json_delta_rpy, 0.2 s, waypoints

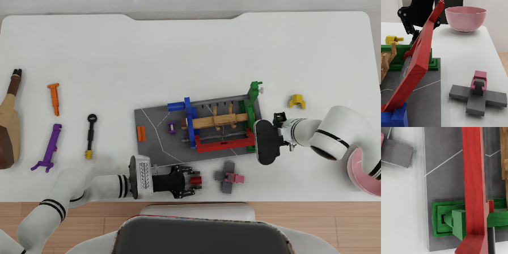R 317 -223 49, 26 3 -97, 96 12 26, 0. L 178 6 19, 8 -87 -48, -100 -9 0, 35. Camera 145 3 861, 22 1 -98, -2 -100 -2

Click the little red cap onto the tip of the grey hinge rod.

{"right": {"position": {"x": 0.0, "y": -0.3, "z": 0.1}, "rotation": {"roll": -0.1, "pitch": 0.0, "yaw": 0.0}}, "left": {"position": {"x": -1.1, "y": 1.5, "z": -1.6}, "rotation": {"roll": 0.4, "pitch": 0.0, "yaw": -0.1}, "grip": 0.60}}
